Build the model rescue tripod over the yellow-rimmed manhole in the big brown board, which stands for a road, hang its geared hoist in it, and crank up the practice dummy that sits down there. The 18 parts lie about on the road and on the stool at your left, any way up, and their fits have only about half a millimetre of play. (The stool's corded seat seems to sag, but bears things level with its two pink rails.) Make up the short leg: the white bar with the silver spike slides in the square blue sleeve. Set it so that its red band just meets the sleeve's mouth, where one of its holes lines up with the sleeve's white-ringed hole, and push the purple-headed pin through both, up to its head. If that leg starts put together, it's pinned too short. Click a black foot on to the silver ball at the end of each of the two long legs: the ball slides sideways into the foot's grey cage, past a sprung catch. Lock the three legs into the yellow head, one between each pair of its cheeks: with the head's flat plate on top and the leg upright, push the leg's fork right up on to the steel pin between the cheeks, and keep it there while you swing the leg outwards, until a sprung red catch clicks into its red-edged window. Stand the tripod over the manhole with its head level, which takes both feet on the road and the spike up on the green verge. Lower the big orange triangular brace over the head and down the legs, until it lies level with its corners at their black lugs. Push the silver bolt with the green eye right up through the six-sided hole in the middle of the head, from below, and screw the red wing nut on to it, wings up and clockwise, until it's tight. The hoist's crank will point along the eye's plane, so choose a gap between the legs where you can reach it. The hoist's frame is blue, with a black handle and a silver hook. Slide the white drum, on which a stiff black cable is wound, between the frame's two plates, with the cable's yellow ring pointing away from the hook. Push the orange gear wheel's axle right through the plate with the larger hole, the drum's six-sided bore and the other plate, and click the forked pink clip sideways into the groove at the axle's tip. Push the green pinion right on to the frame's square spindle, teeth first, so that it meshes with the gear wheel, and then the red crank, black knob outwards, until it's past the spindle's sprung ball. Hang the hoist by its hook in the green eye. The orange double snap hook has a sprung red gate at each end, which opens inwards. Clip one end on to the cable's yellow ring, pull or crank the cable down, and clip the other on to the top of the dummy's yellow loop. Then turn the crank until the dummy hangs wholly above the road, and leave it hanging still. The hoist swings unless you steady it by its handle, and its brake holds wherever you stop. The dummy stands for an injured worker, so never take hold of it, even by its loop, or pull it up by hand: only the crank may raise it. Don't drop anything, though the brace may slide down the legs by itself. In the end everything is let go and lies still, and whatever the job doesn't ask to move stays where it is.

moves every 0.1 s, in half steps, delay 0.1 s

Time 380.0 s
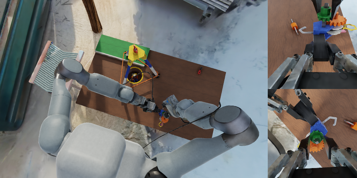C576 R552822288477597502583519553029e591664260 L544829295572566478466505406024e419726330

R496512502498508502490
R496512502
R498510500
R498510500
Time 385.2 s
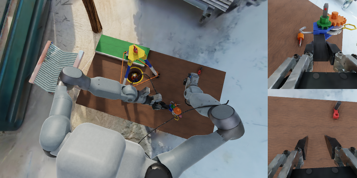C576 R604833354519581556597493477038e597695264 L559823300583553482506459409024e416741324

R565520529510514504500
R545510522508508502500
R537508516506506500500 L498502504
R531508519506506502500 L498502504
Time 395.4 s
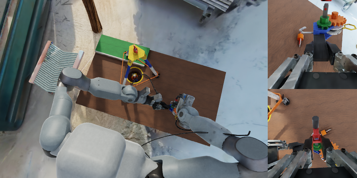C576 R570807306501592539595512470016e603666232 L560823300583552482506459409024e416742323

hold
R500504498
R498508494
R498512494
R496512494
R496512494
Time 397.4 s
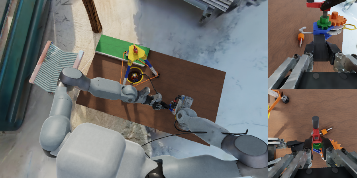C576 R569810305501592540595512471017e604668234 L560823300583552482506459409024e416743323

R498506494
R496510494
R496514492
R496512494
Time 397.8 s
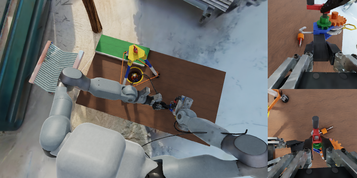C576 R568812304501592540595512470017e604669234 L559823300583553482506459409024e416743323

R496512494
R496512494
R496508496
R498504498
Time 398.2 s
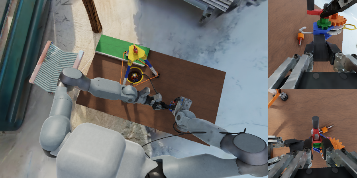C576 R568814303501592540595512470017e604670235 L559824300583553482506459409024e416743323

L502496500
L502496500
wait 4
R498502498498498500516
R498502498498498500516
R498502496498500500514
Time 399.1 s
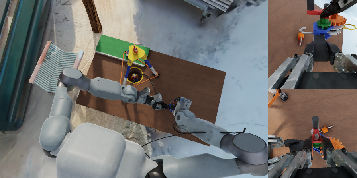C576 R568814303501592540595512471026e604670235 L560822299584551482506459409024e416743323

R500500498498500500505 L494510504
L492512504
L494510504
L494510504
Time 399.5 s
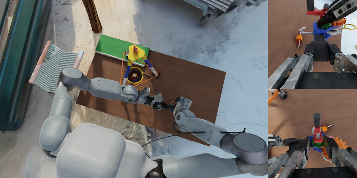C576 R568814302501592539595512471031e604670236 L560822299584551482505459409024e416743323

L494510504
L494510504
L494510504
L494508502
L496506502
L498504502
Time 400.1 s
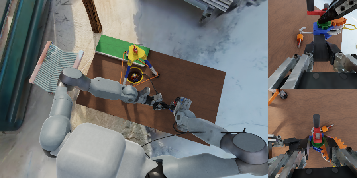C576 R568814303501592539595512471031e604669234 L560823300583552482506459409024e416742323

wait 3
R499472488
R499444478
R495438472
R495466482 L507490514516502501490
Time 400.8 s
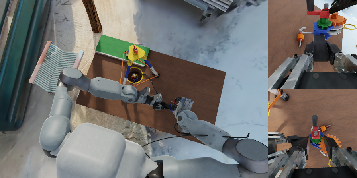C576 R568805300501592539595512471031e604666228 L560823301583553483506461408024e417741324

R496492490 L513480529530502503490
R498502494 L522466533534504502490
R498502494 L519464531534504502490
R498502494 L514464537536502500490
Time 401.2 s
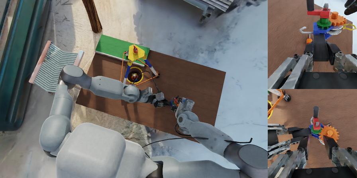C576 R568804299501592539595512471031e603664225 L562818309582558496506485401024e419737326

R498502494 L512462540536502500490e506482508
R496502494 L508460542536502500490e502484508
R496502494 L508454544534500500490
R498502496 L504450548534500500490
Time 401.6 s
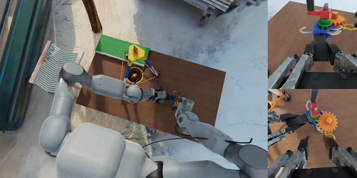C576 R568804299501592539595512471031e604664225 L563811320581558511506510401024e420732328

L502448548536500498490
L498446550536500498490
L494448548534500498490
L495464532522500499490e490492502
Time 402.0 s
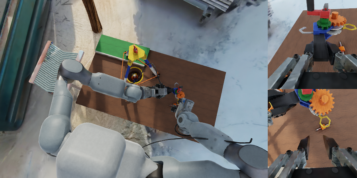C576 R567804299501592539595512471031e604664225 L563802329581554524507532406024e420728330

L493464530520498499490e486496501
L490454540526498497490
L494456536522498497490
L490456535520498499490
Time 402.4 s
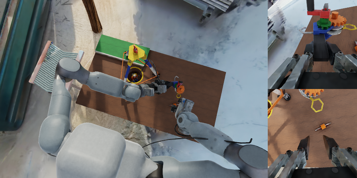C576 R567804299501592539595512471031e604664225 L561794337581548534509547412024e418724331

L488448539526498499490
L490450539524498497490
L488450535522498497490
L484444539524498499490
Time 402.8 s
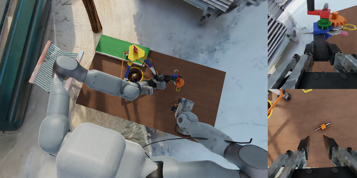C576 R567804299501592539595512471031e604664225 L559786344581542542510559420024e416721332

L486444539524498497490
L487448533522498497490
L487456527518498497490
L489456525516500497490
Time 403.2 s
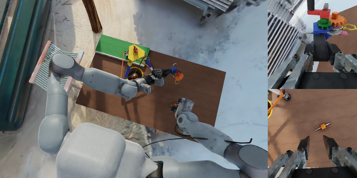C576 R567804299501592539595512471031e604664225 L556776351580534549513571430024e414716332

L491464520514500499490
L491470516512498499490
L496478508508500498490
R502508502500488498511 L498490502
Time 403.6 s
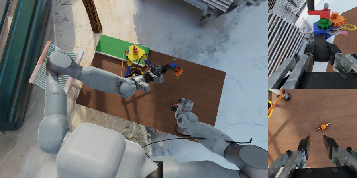C576 R567804299501592539595512471031e603664226 L554771355580530552513576436024e412713333

R504512504500478496511 L500494502
R510514504498478496508 L500494500e506484504
R508508504498488498500e500502502 L500494500e508482504
R508508504500490498500e502504500 L502494498
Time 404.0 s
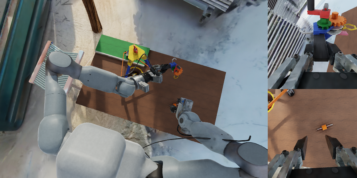C576 R568807299497592538598510485041e603664228 L553771355580529552513576437024e412712333

R504508506500486498500 L504496496
R508510504498484498500 L504496498
R510510504498484496500 L504494498
R508506504500490496500 L502494498
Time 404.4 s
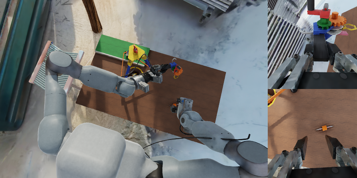C576 R568808300494592538599509494041e603664229 L554771355580529552513576436024e413711333

R504502502 L502496498e508488502
L502496498e508488502
L504494498
L504494498
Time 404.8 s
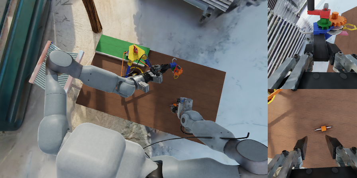C576 R568808300494593538600508496041e603664229 L553771355580529552513576436024e413710333

L504494498
L502496500
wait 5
R504510502498484498500
R506518506498470496500 L500498500
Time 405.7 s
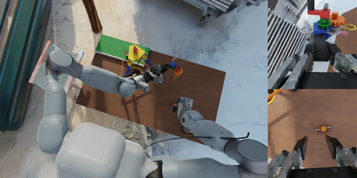C576 R568809300492593537600507504041e602663232 L554770355581529552513576437024e413710333

R512522503498466494500
R510524504498466494500
R510524504496466494500
R510524504496466496500
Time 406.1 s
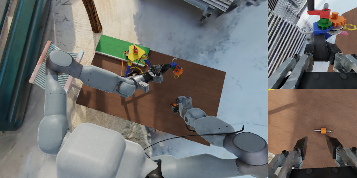C576 R570813301487594533596504526041e601663237 L554770355581529552513576437024e414709333

R510522508498464496500e495510526 Le506488502
R512522507500464494500e497512526 Le508486502
R510520508500466494500
R506520508498466494500
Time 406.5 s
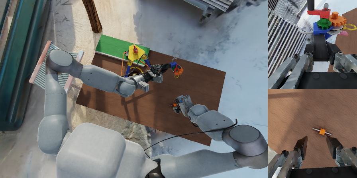C576 R572818302482595527584501554041e599665245 L554770355581529552514576437024e414708334

R508522510498466494500
R508522510498466496500
R508522508498466496500
R508520510500464494500
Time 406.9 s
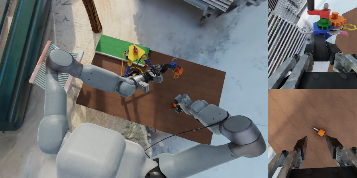C576 R573822303479596520568500573041e596667253 L554770355581529552513576437024e414708334

R508520510500464494500e491516530
R506522508498466496500e493520528
R506522510498466496500
R506522510500464494500 Le506490502
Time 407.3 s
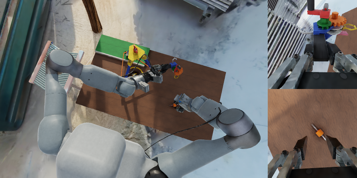C576 R575826304478597514549499587041e594669259 L554770355581529552513576437024e414707334

R506522510500464494500 Le508488502
R506522508498466496500
R506520508498466496500
R508520510500464496500
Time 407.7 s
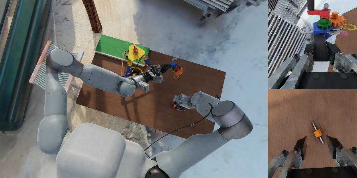C576 R577830305479598507522498598041e590673266 L554770355581529552513576437024e415706334

R504520508500468496500e491520522
R506518506498474496500e493520516
R500514506498478498500
R500508506500488498500
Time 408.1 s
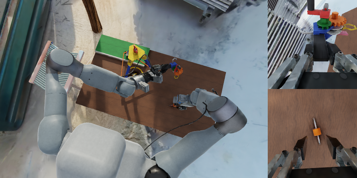C576 R578833306481598502504499600041e588675271 L554770355581529552513576437024e415706334

R500508504500490498500
R500510502500486498500
R500510504500484500500
R500510504500484500500
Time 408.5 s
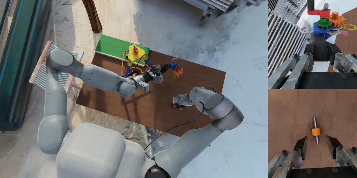C576 R578835307482598500495499600041e586676273 L554770355581529552513576437024e415706334

R502508504500488498500
R500504502
hold
hold
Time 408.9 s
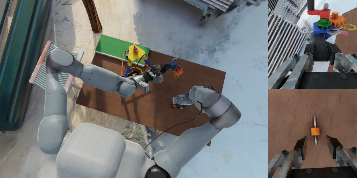C576 R578835307483598499490499599041e585678274 L554770355581529552513576437024e415706334

hold
R498508498
R496512498
R496512498500502502500
R496512502
R496512502
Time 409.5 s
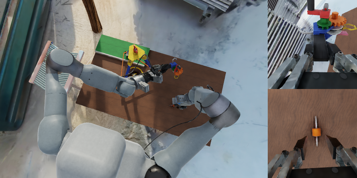C576 R578838307482598499490499600041e585679275 L554770355581529552513576437024e415706334

R496512500
R496512502502500502500
R494514502
R494512502
